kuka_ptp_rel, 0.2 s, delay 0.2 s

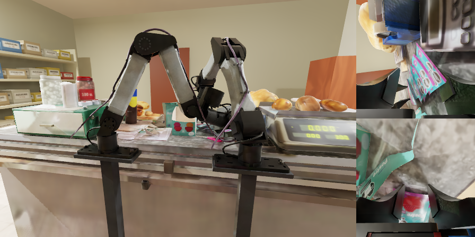R joints 20 124 92 -36 -11 -24, 435 -52 17, 28 31 -91, 72 -69 -1, 50. L joints -68 117 49 46 -18 63, 257 -198 49, 61 -71 -35, -47 3 -88, 77. Camera -476 -106 243, 96 18 -22, 18 -98 0

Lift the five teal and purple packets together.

R: PTP_REL {A1 0.17, A2 -0.20, A3 0.28, A4 -1.57, A5 0.71, A6 -0.04}
L: PTP_REL {A1 -0.34, A2 0.03, A3 1.11, A4 -1.01, A5 -2.08, A6 -1.01}
L: GRIP(78.0)
